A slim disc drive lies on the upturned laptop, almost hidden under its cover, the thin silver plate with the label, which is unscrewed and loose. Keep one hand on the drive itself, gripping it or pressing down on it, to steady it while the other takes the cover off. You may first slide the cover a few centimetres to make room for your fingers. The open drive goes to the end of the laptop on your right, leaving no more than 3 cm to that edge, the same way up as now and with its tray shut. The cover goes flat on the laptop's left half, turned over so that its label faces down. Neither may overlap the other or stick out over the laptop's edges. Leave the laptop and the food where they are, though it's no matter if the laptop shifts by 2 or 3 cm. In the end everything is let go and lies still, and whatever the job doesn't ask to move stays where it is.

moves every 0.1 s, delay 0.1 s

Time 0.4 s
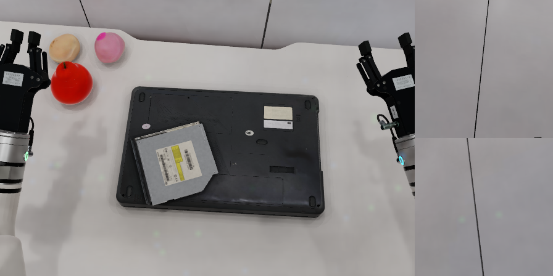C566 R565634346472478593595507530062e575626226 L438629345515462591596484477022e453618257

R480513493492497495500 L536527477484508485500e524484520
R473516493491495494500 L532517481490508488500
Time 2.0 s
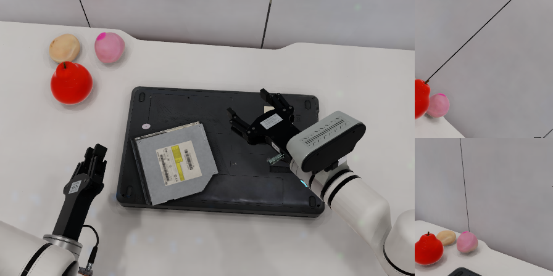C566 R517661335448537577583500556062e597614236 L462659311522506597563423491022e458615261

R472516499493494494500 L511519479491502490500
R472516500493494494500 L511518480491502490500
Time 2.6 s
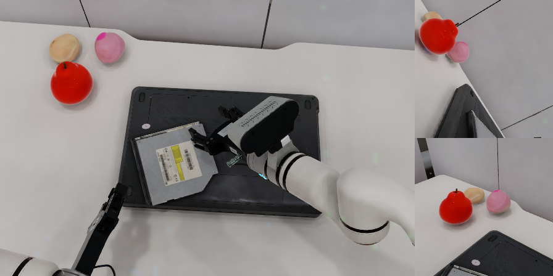C566 R501673334446557562575501566062e589600262 L469670299529520594545411505022e454618257

R481516500490493493500 L510518482490502489500
R483508503493495496500 L508514486492502492500e486502497
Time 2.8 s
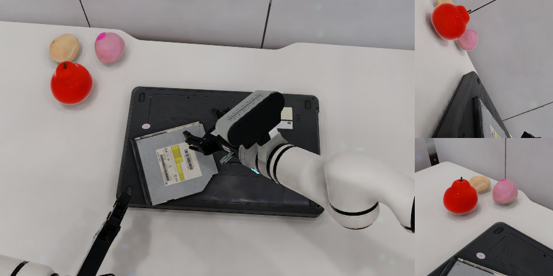C566 R498678333446565554572503569062e584595268 L471674295532524592537408511022e453618256

R487504505495495496500 L508511488493502492500e482501499
R489508500493494495500 L504511490493501492500
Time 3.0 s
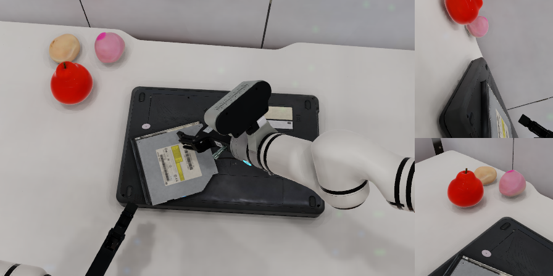C566 R497680333447569549570504571062e578589273 L473676293535526590532407515022e450619256

R489503503494495496500 L504511490493501493500
R490500502498497497500 L504508492494501494500
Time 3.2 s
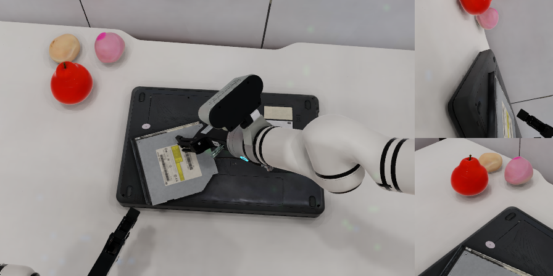C566 R495681334448572545568503574062e573585276 L474678291537529588527406520022e448619255

R494502500496499499500 L502504496497501497500e485499501
R498502500496499500500 L502504497497501497500e481498501
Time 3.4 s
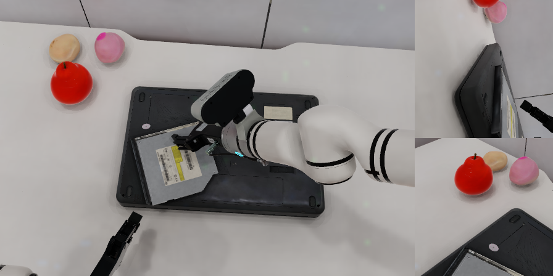C566 R494681334448573544566502575062e571584277 L475679290539530587525406522022e446619255

R499500501496501501500 L500505496496501496500
R499500500497501501500 L500505496496501496500
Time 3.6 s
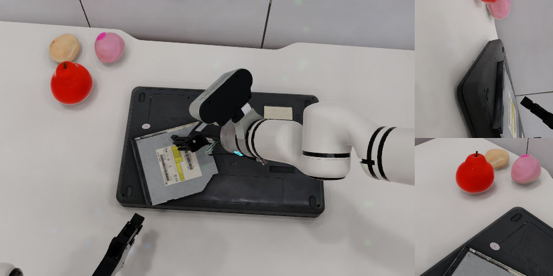C566 R494681334448574543567504574062e570584277 L475680289540531586522405524022e444619256

L502505495496501496500
L502505495496501496500e483498500
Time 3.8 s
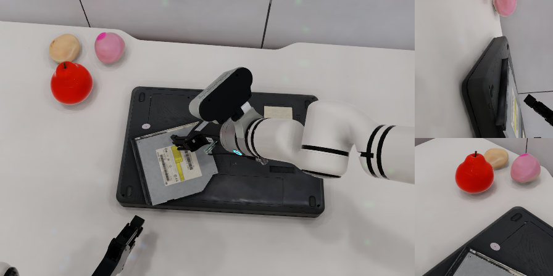C566 R494681334448574543567504574062e570584277 L475680288542532585519406527022e442618256

L502505495495501496500e480497499
L498504497497500498500
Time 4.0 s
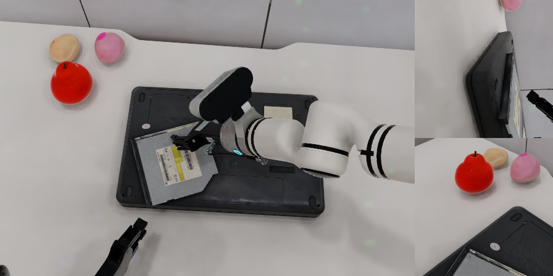C566 R494681334448574543567505574062e570584277 L476681287543534583516406530022e440618256

Re506509496 L498502499
Re506509496
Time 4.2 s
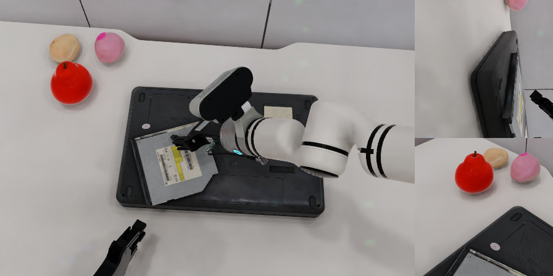C566 R493681335448574543566503575062e571585277 L476682287543534584516406530022e438618256

R502503498497502501500
hold
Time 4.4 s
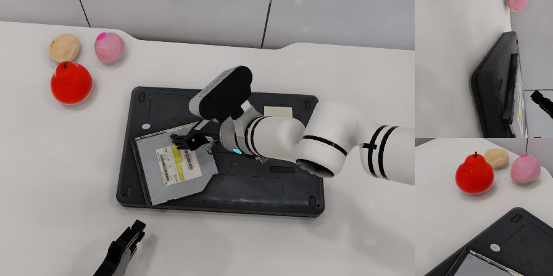C566 R494682334448575542567505574062e571585276 L476682287543534584516406530022e438618255

R497497501
hold
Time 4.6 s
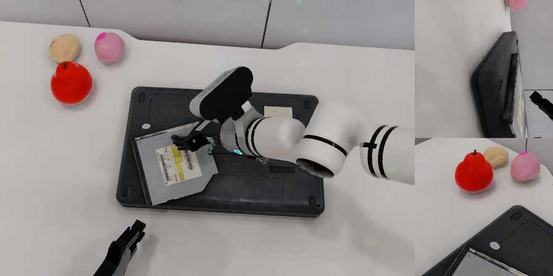C566 R493681334448574542567505574062e571585276 L476682287543534584516406530022e438618255

hold
hold
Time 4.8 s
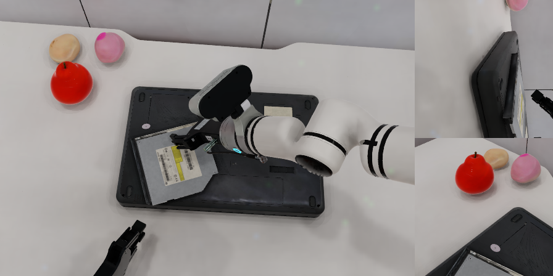C566 R494681334448574542567505574062e571586276 L476682287543534583516406530022e438618255

hold
hold
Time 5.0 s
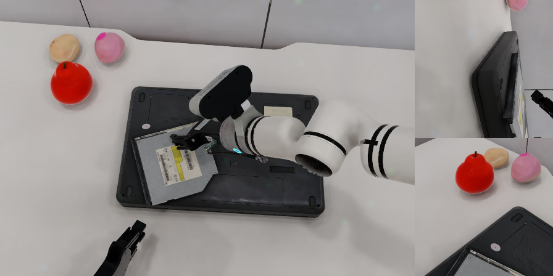C566 R494681334448574542567505574062e571586276 L476682287543534583516406530022e438618255

hold
hold
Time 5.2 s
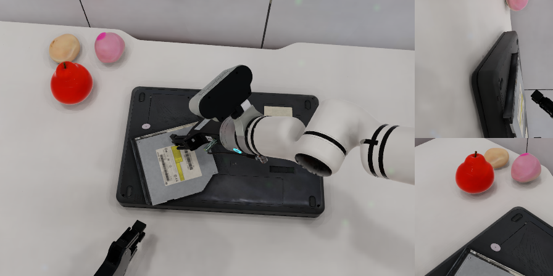C566 R494681334448574542567505574062e571586276 L476682287543534583516406530022e438618255

R498501504500499500460 L507502503
R495502507500499500460 L513505507501499499500
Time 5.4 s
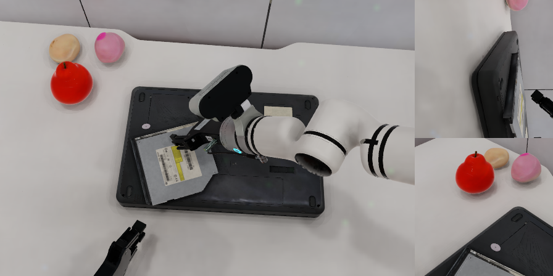C566 R493681335448574542566503575051e571587276 L477682287543534584516406531022e439618255

R495504507498501501460 L516506511502498499500
R495506505498501501469 L515507512e500502496
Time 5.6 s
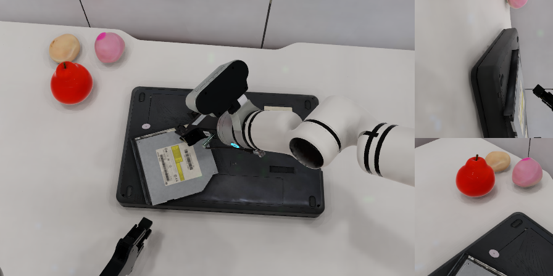C566 R492681337447574542566504575020e571590275 L480683290542533585514405529022e440619255

R495507505499501500481 L512505515501498499500e497500498
R495508505499501500495 L506505517
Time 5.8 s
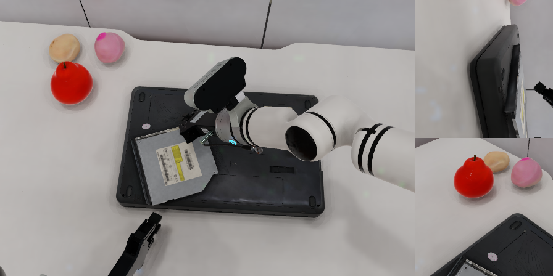C566 R491682339448574542566505575000e569593273 L483684293541532585513405529022e440619255

R496508503e491516492 L502503517
R498509500e493515492 L501501516
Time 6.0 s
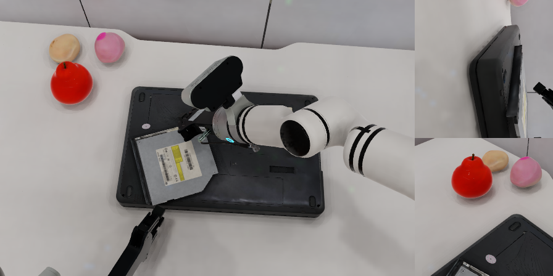C566 R490683340447574542566505575000e567595272 L484685296541532586513405529022e440618255

R502510496 L499500515
R503507496 L498500514e492497503
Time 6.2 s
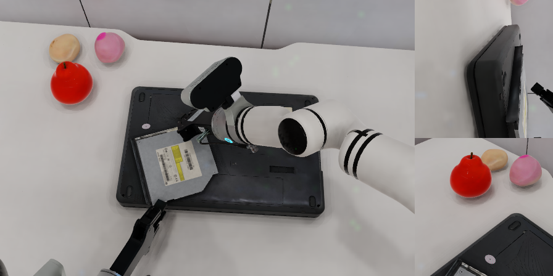C566 R490685339448574542566505575000e567598271 L484685299541532586513405529022e440618257

R504505498 L498497508e490498501
R503505497 L496496502
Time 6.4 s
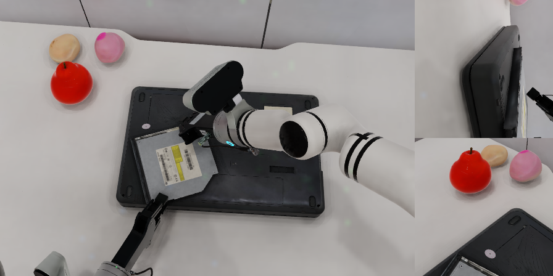C566 R491686339448574542566505575000e567598270 L484685301541531586513405529022e439617257

R502504498 L498494501
R502503497 L499492502
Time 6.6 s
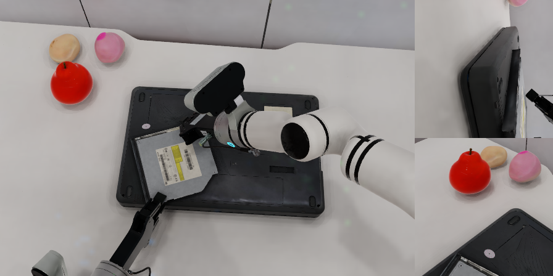C566 R491686339447574542566505575000e567599270 L484684300541532585513405529022e438616258

R502503497 L499492502
R502503497 L498494502e493499499
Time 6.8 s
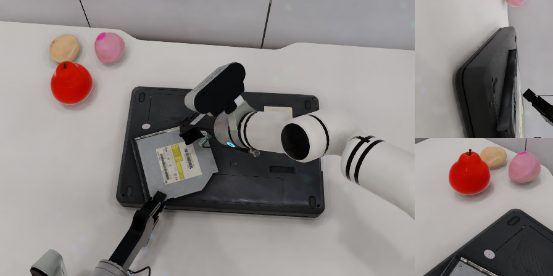C566 R491686339447573542567505574000e567599270 L484683300541532585513405529022e437616259

R502503497 L498496504e493499499
R502503497 L497499505
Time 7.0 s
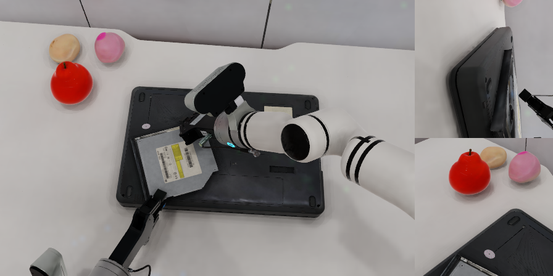C566 R491686339447573542567505574000e567599270 L484682301541531586513405529022e436615259

R502503498 L498499506
R502503498 L498498505
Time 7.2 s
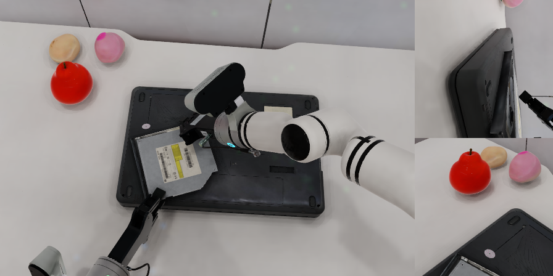C566 R491686339447574542566505575000e567599270 L484682302541532586513405529022e436615260

R502503498 L499499502
R502503498
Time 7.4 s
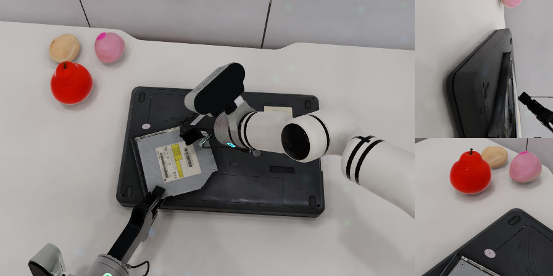C566 R491686339447574542566505575000e567599270 L483682302541532586513405529022e435615260

R502503498
R502503498
R502503498
R502503498
R502503498
R502503498
R502503498
R502503498
R502503498
R502503498
R502503498 L500500500501499500477
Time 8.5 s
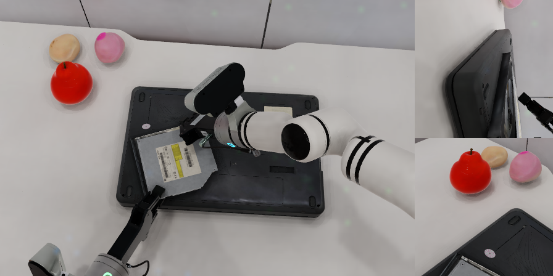C566 R491686339447574542566505575000e567599270 L483682302541532586513405529022e436615260

R502503498 L500500499502499500477
R502503498 L501499497502500499488
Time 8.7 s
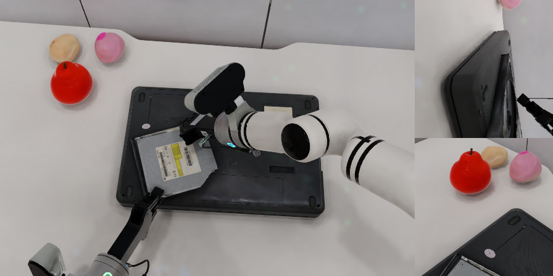C566 R491686339447573542566505575000e567599270 L483681303540530587513405527003e436615259

R502503497 L501499496502500499500
R501503497 L502494494504500498500
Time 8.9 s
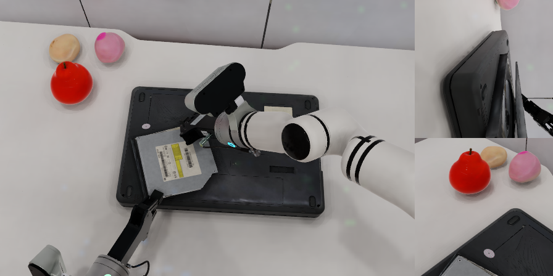C566 R491686339447574542567505574000e567599270 L483681302540529587512404526003e436616258

R501503498 L503490492504500498500
R501503498 L502487483503500498498e494506487
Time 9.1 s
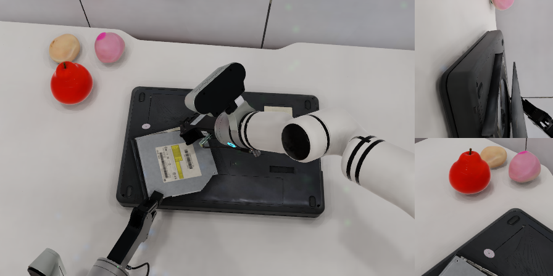C566 R492686339447574542566505575000e567599270 L484679301541525588511403523002e436617257

R501503498 L502486476503500498498e492507484
R501503498 L488490474
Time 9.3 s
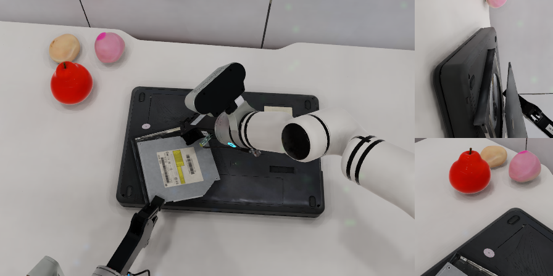C566 R492686339447574542566505575000e567599270 L484676296542523588510403521001e434618254

R501503498 L476493475
R501503498 L477496483
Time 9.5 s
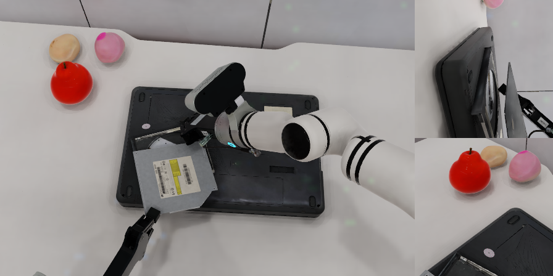C566 R492686339447574542566505575000e567599270 L480674291542523588510403521001e432618251

R501502498 L475495496500501501499
R501502498 L470493503499503501499
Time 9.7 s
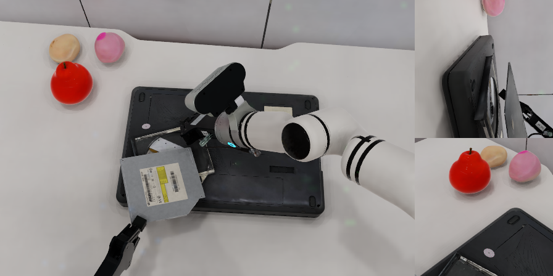C566 R492686339447574542567505574000e567599270 L476674289543524587509403522001e428617251

R501503498 L464491508500504502499e471482509
R501503498 L466491512500506502499e471478513
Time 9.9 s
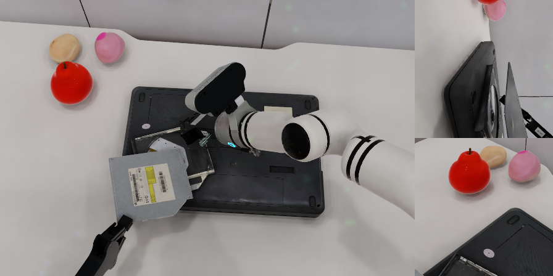C566 R492686339447574542567505574000e567599270 L469672290545525586511403522001e423614253

R501503498 L466492514499508502499
R501503498 L466490517499508503499
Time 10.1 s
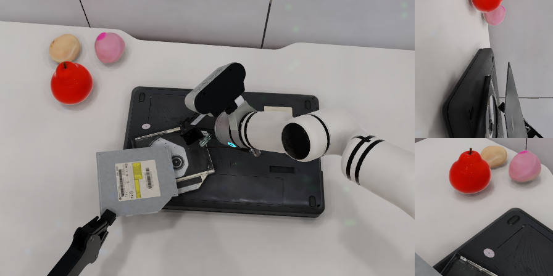C566 R491686339447574542566505575000e567599270 L463671293549526583512404523001e418609256

R501503498 L479493512500505503499
R501502498 L480491512500506502499
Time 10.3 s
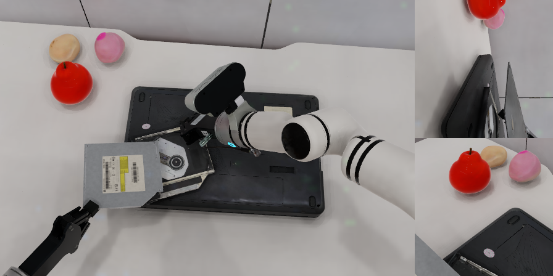C566 R491686339447574542566505575000e567599270 L457669296551528581516404523001e415605259

R501502498 L476490511498508501499
R501503498 L467486518499508503499
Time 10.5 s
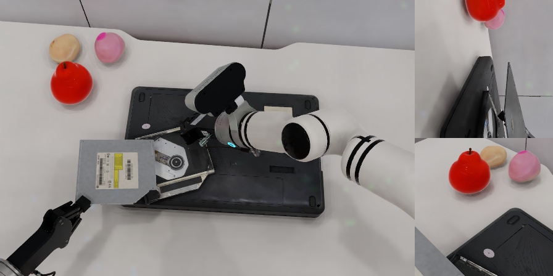C566 R491686339447574542567505574000e567599270 L453668298556530578517405525001e413600262

R501503498 L480491512500505502499
R501503498 L481489511500506502499
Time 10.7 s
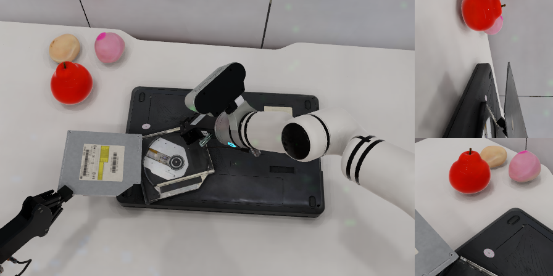C566 R491686339447574542566505575000e567599270 L447665301558531575519405524001e410596264

R501503498 L478486510498508502499
R501503498 L473482515500508503499
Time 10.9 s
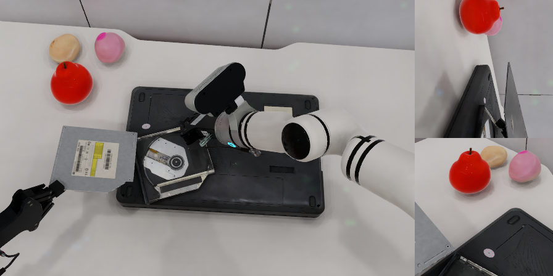C566 R491686339447574542566505575000e567599270 L443663302562533571521406526001e409592265

R501503498 L482487510500506502499
R501502498 L478481508499508503499
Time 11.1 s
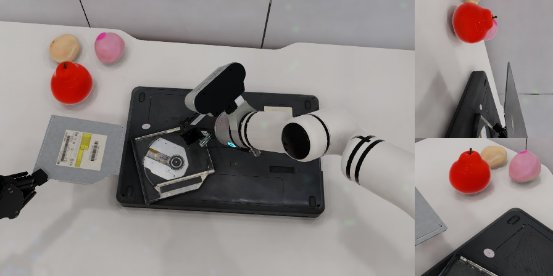C566 R491686339447574542566505575000e567599270 L439660305564534569523406525001e407588266

R501502498 L470471509497512503499
R501503498 L477476510500508503499
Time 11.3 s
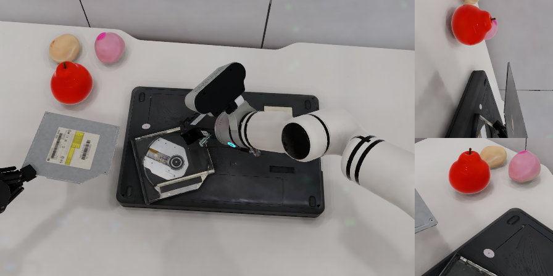C566 R491686339447574542567505574000e567599270 L433655306569537562526407527001e405583267

R501503498 L493491504501503502499
R501503498 L502501498
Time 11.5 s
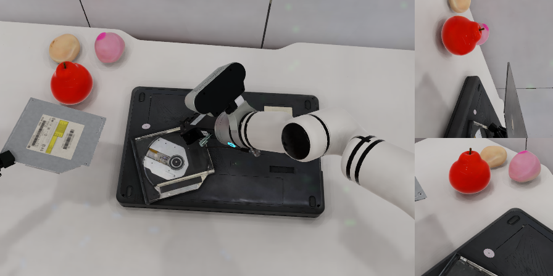C566 R491686339447574542566505575000e567599270 L431652308569538561528407525001e405581267

R501503498
R501503498
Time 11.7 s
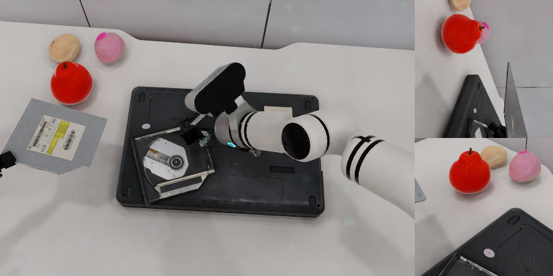C566 R491686339447574542566505575000e567599270 L431652308570538561528407525001e405581267

R501503498
R501502498
R501502498
R501503498
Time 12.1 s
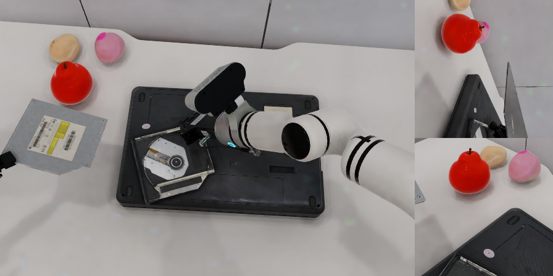C566 R491686339447574542567505574000e567599270 L432653307570538561528407525001e405581267

R501503498
R501503498
